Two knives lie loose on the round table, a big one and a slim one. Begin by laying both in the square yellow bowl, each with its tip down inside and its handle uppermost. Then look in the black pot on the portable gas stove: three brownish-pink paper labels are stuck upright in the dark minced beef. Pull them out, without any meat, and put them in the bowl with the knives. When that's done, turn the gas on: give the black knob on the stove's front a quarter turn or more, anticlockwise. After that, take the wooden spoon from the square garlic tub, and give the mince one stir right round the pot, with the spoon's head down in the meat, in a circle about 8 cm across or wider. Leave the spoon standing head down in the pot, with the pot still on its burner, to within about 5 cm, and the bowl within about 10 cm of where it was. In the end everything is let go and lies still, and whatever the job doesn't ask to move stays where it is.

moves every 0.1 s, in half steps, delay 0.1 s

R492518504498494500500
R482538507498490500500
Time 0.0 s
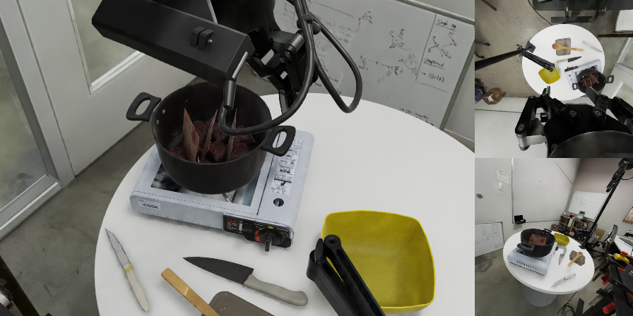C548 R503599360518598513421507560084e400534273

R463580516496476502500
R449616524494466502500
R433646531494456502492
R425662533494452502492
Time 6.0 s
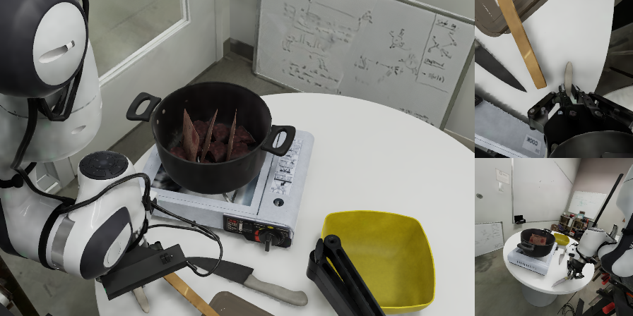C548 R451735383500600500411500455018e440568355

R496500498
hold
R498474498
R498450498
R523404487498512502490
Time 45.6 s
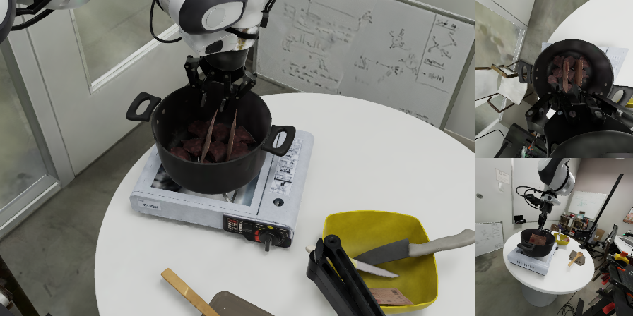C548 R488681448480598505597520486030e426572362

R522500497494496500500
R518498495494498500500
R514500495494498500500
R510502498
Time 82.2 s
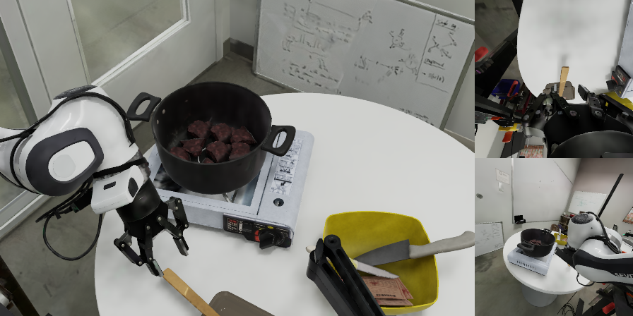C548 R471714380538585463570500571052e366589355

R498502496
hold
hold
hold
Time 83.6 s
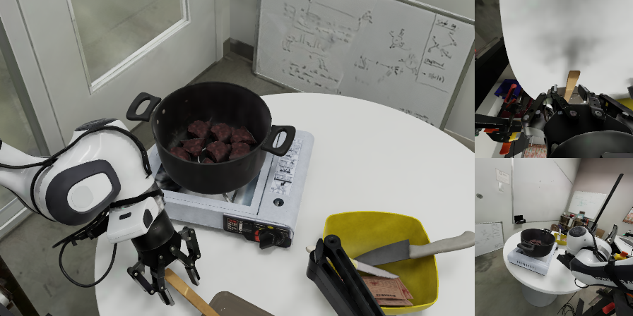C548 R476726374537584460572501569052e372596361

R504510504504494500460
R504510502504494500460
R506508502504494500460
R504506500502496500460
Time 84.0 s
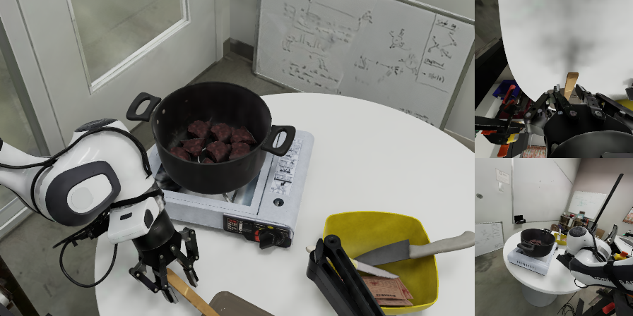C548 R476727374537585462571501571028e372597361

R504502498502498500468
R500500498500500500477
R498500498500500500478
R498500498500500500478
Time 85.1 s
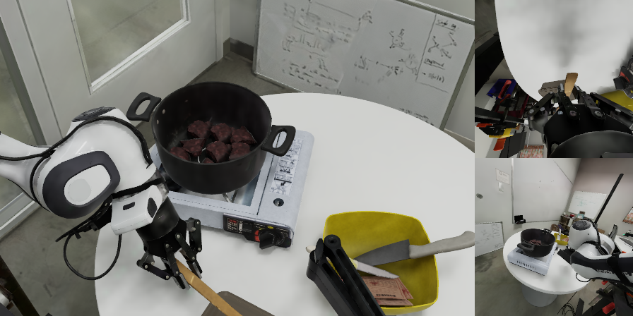C548 R480712378540585466569496572023e369591357

R464300538522504535490e512326419
R462310546526504543490e534326418
R461322560534502551490
R463330572538502554490
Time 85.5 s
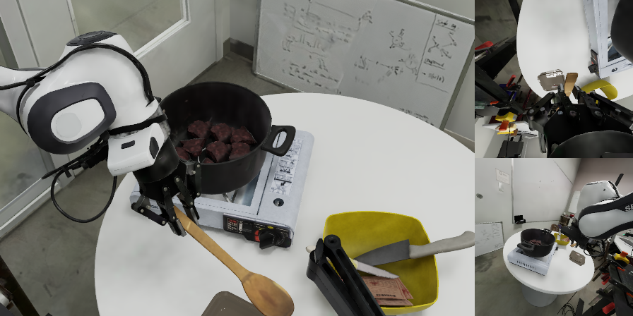C548 R479684387529593478570495571023e369572347

R462336588545500560490
R460336602547498564490e613362429
R463336614551498566490e623378432
R465334624553498566490
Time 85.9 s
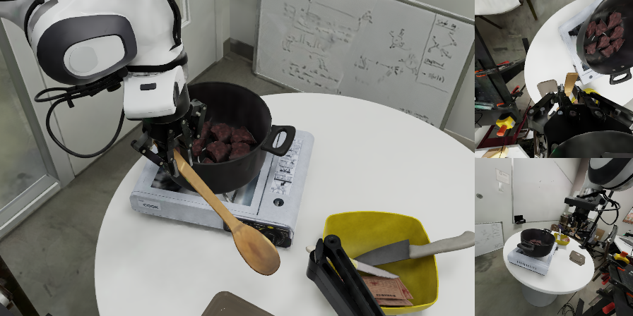C548 R476661401504600501571497571023e380555339

R468338634555498566490
R470338637557498568490
R472346645557498568490
R473356653559498567490e638470488
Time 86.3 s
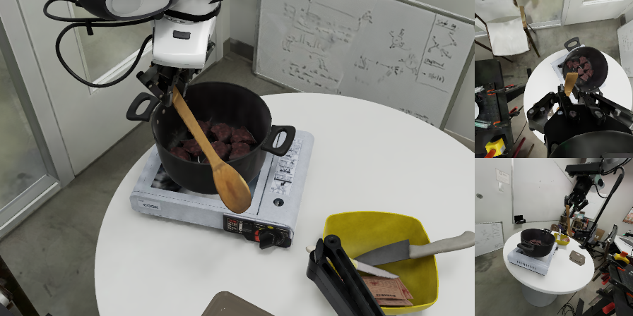C548 R474641420476593528571497570023e397545335

R473394653553496562490e613500523
R474430647546496554490
R477478611530494539490
R479514577515494525490
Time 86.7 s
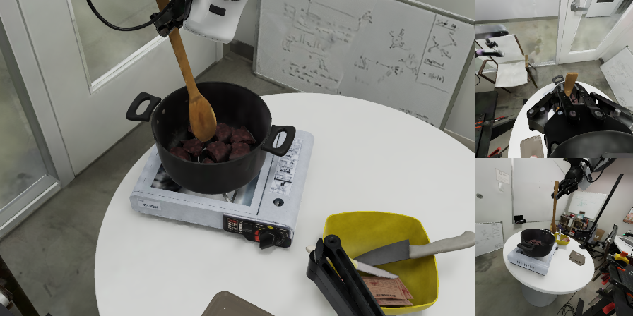C548 R472627442453571553572497569023e412544337

R484524543503494514490
R485520523496496508490
R488508511494496504490
R488498505494496504490
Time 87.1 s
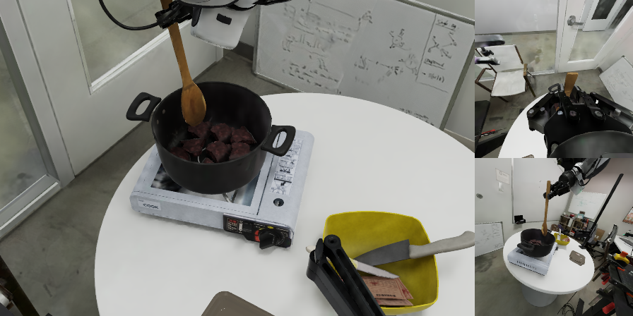C548 R471631448450567555572497570023e415547341

R490494500496496504490
R490494498496496506490
R492498498494498504490
R496500498494500502490
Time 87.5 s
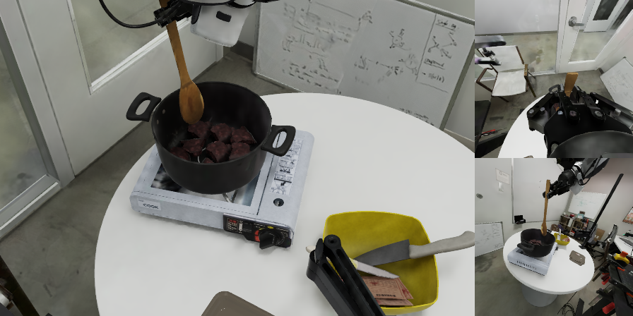C548 R470630448448566554570498571023e415548342

R496502498
R498502498
R498502498
R498502496
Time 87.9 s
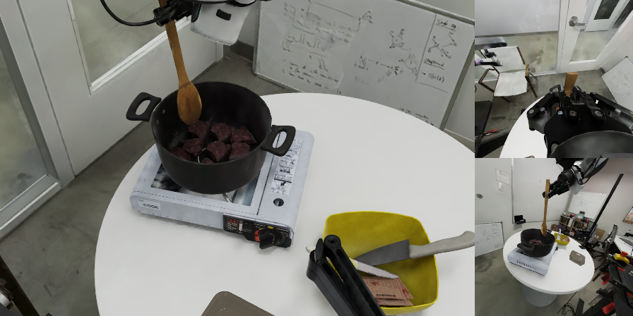C548 R470630448448567553571500571023e415548343

R500500496
R500500496
R500500496
R498500496
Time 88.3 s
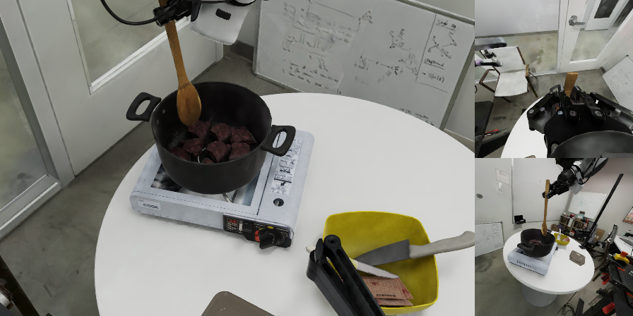C548 R470631448448567553571500570023e415548343

hold
hold
hold
hold
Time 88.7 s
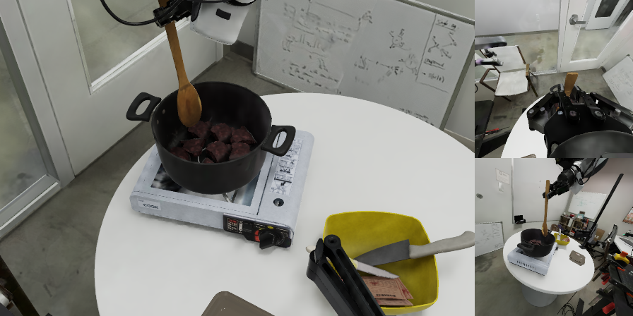C548 R469631448448567552571500571023e415548343

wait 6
R500524498
R500548498
R500590500
R502628504
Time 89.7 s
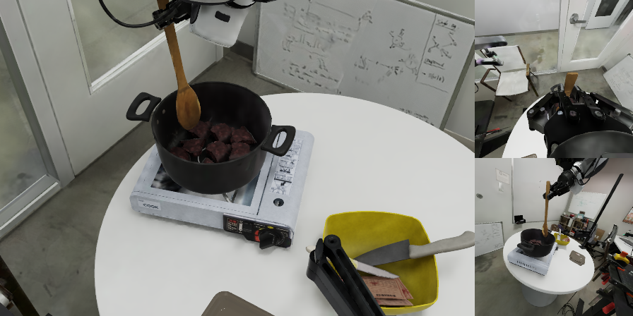C548 R469634446447568551571502571023e414550344

R506638510
R511636512506500498490
R515614513508500498490
R517592515508500498490
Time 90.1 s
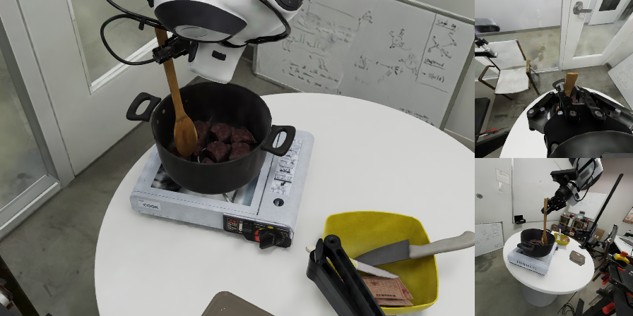C548 R467652446447569550570503571023e414554349

R515568517508500500490
R513552521508502500490
R502534544510502500490
R491520566510502498490
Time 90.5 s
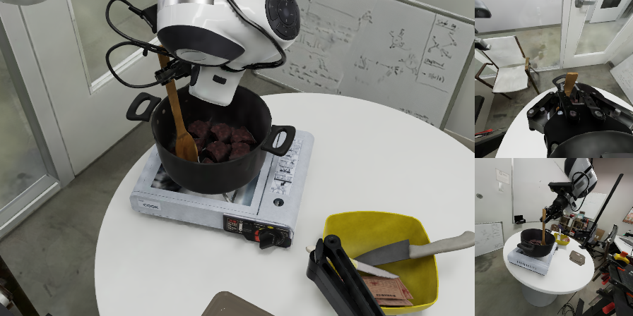C548 R467659446446568550570504571023e414559353

R494514588508500498490
R500514600506500498490
R523516603
R543522602
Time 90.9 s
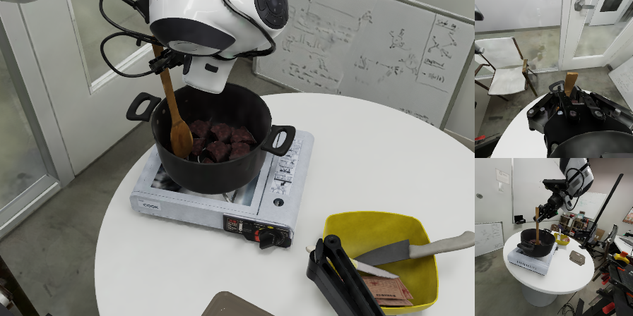C548 R464658457447568550569501572023e415562356

R568524589504504500490
R583526574
R594528550
R599528532
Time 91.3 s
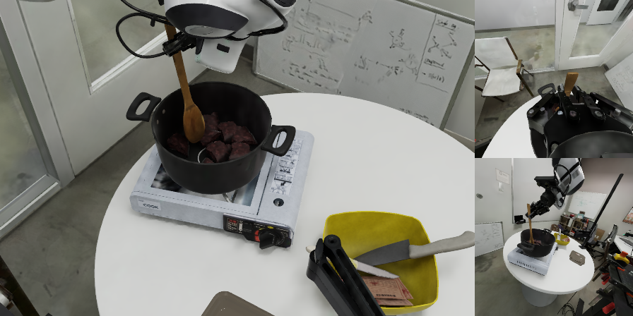C548 R473657466448569551571501571023e421569360

R602530507
R600534490
R583536466
R564530451504496504490
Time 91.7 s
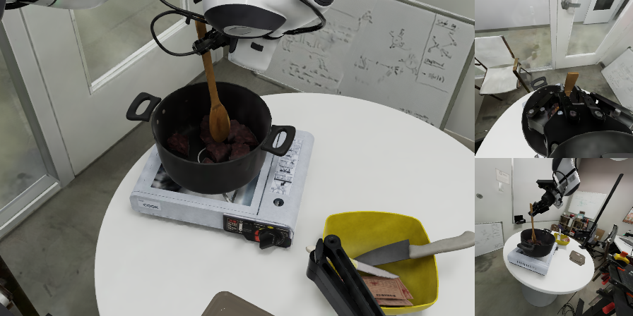C548 R486658464449569552572500569023e427573362

R539526438504496504490
R525524425504494502490
R500524416504496500490
R476518409504496502490e467464485
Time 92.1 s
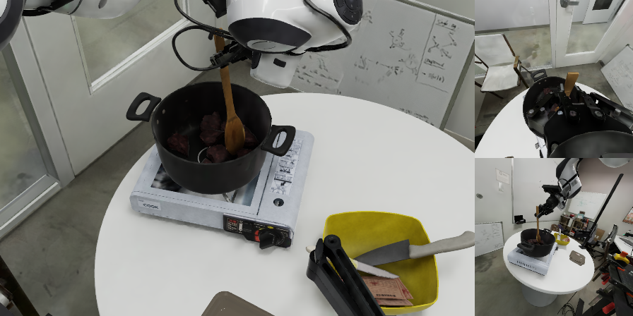C548 R492660455449568552572501569023e429572361

R444510418504496502490e449452480
R423504429504496502490
R408502454506496502490
R405502470506498502490
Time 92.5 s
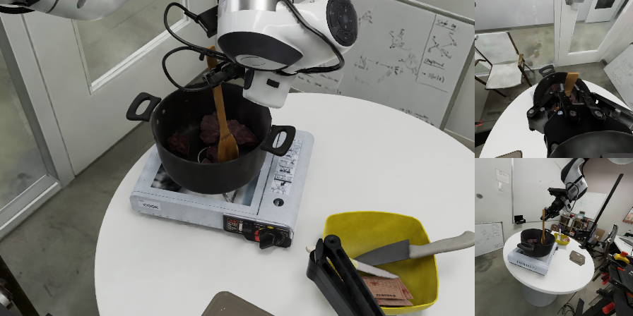C548 R484661446448568551571502570023e423567359

R410504496
R417504514
R429504535
R442504551
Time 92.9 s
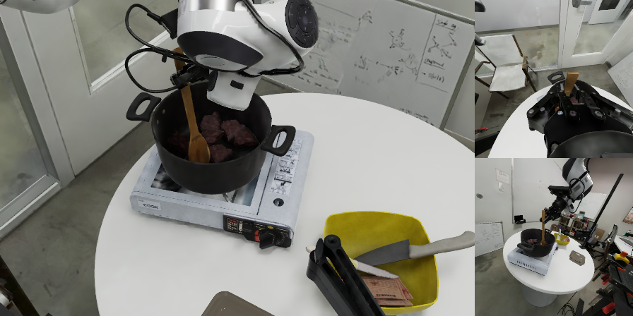C548 R471661448447568550569502572023e416563357

R463504562506504500490
R479504569506506502490
R494502556506506502490
R506506540504504502490
